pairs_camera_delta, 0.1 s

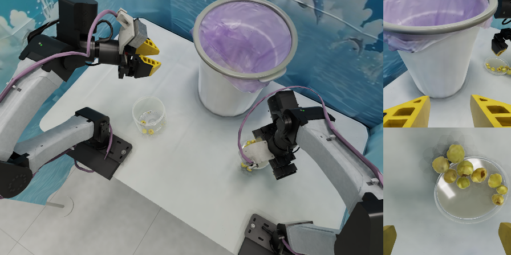R 226 84 705, -1 40 91, -35 -86 38, 94. L -91 -174 596, 91 1 41, 16 91 -38, 36. Camera 758, 1 -40 -92

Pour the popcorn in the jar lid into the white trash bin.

R: position x=+0 y=+3 z=+3 rotation rx=-0.3 ry=-0.2 rz=+0.1 grip=-40 | L: position x=+0 y=+0 z=+0 rotation rx=-0.1 ry=+0.0 rz=+0.1 grip=+1
